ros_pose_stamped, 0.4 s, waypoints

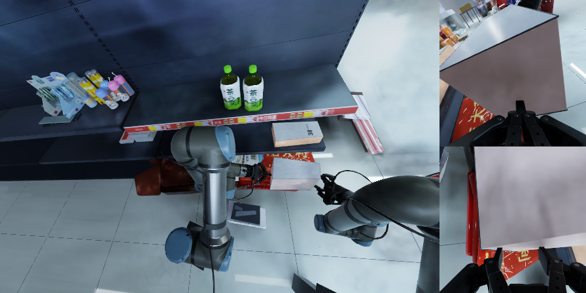R 545 -190 539, 51 62 -60, 71 9 70, 61. L 493 62 549, 33 -78 -53, -93 -16 -34, 0. Camera 121 39 1493, 42 35 -84, 38 -90 -19
right_pose: {position: {x: 0.5448, y: -0.1902, z: 0.5393}, orientation: {x: 0.504, y: 0.738, z: 0.447, w: 0.039}}
right_gripper: {position: 0.0610}
left_pose: {position: {x: 0.4929, y: 0.0624, z: 0.5493}, orientation: {x: 0.614, y: -0.624, z: 0.450, w: 0.177}}
left_gripper: {position: 0.0002}

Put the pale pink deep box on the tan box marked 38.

right_pose: {position: {x: 0.5878, y: -0.1776, z: 0.5989}, orientation: {x: 0.471, y: 0.754, z: 0.457, w: 0.014}}
right_gripper: {position: 0.0602}
left_pose: {position: {x: 0.5195, y: 0.0648, z: 0.6066}, orientation: {x: 0.602, y: -0.599, z: 0.496, w: 0.182}}
left_gripper: {position: 0.0000}
